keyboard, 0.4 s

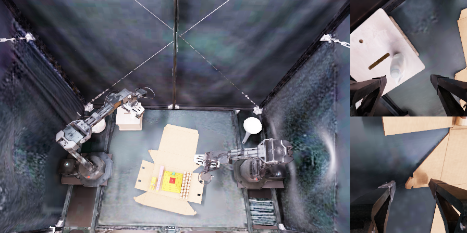R 192 1231 273, -14 99 3, -97 -14 20, 47. L -226 1073 525, 2 100 0, 82 -2 -57, 68. Camera 1250, 2 90 43, 100 -2 0

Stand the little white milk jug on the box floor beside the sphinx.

-
